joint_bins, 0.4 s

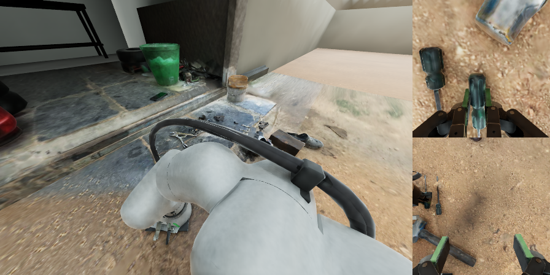R joints -9 -58 -30 -150 -12 121 -27, 302 -493 403, 46 0 -89, 2 -100 0, 91. L joints -23 42 -26 -102 16 134 121, 417 -213 20, -14 -1 -99, -9 100 1, 23. Camera 151 81 714, 0 73 -69, 100 0 0

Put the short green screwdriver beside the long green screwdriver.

128 128 128 128 128 128 128 254 129 126 127 126 127 128 129 116
